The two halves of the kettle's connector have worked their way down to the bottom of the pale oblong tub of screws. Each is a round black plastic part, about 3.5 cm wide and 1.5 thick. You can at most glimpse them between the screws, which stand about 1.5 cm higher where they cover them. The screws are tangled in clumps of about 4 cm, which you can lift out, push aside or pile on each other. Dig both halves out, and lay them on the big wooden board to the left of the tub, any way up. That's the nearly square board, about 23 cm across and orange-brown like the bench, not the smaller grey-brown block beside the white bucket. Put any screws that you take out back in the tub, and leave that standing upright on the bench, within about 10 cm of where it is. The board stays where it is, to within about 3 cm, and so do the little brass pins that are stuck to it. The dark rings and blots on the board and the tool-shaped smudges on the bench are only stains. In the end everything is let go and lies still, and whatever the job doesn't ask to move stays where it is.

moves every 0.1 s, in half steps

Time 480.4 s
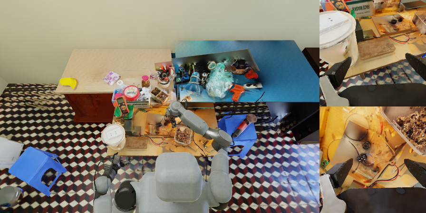C557 R513818417488598513549518415100e590755347 L430811351525558577596496471101e431763204

hold
hold
hold
hold
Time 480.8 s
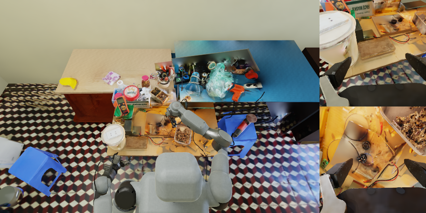C557 R514818417488598513549518415100e590755347 L430811351525558577596496471101e431763204

hold
hold
hold
hold
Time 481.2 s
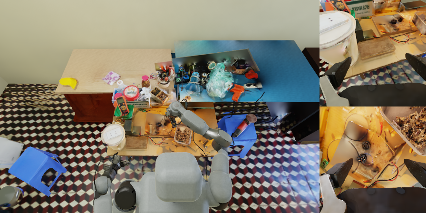C557 R514818417488598513549518415100e590755347 L430811351525558577596496471101e431763204

done
